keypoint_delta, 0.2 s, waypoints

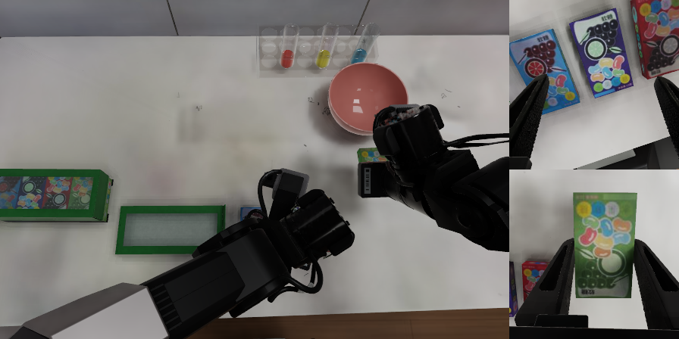R 203 523 164, -2 90 43, 100 0 4, 45. L 45 558 68, 18 94 29, 95 -9 -30, 89. Camera 622, 0 95 31, 100 0 0

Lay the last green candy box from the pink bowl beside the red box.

R491514446504496506494497504 L431488497541474467562488544
